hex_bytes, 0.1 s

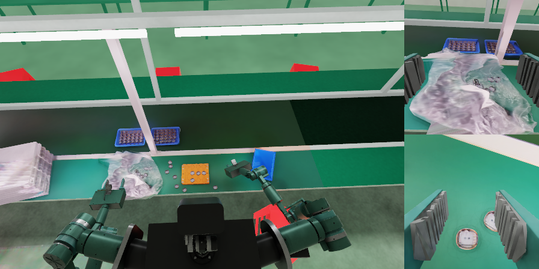R 187 1371 686, -28 75 60, 91 0 42, 40. L -483 1156 478, -3 36 93, 100 -4 5, 80. Camera 1440, 0 82 57, 100 1 0

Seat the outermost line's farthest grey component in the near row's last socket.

7D38578377F87F7819805800800800800800800025
